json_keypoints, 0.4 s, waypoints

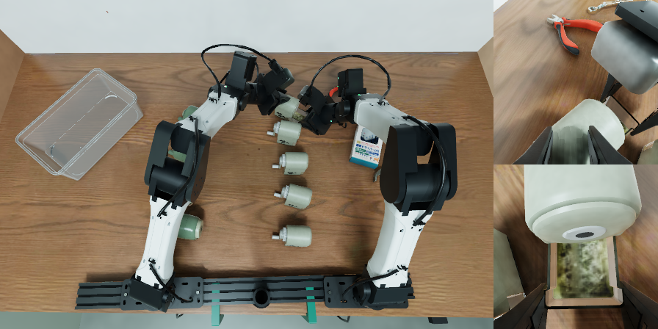R 494 -142 27, 33 52 -79, 83 -56 -3, 47. L 535 -73 90, 29 -80 -52, -94 -35 2, 25. Camera 57 31 795, 35 1 -94, 0 -100 -1
{"right": {"points": [454.5, -204.7, 121.9, 466.4, -123.7, 28.0, 521.3, -161.1, 26.2]}, "left": {"points": [500.1, 23.5, 151.9, 513.9, -80.8, 90.1, 555.6, -65.2, 89.2]}}

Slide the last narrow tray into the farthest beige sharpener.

{"right": {"points": [463.1, -205.4, 119.7, 472.1, -123.9, 27.8, 521.2, -150.8, 25.8]}, "left": {"points": [495.4, 26.5, 128.7, 507.7, -74.7, 61.6, 549.1, -58.3, 59.3]}}
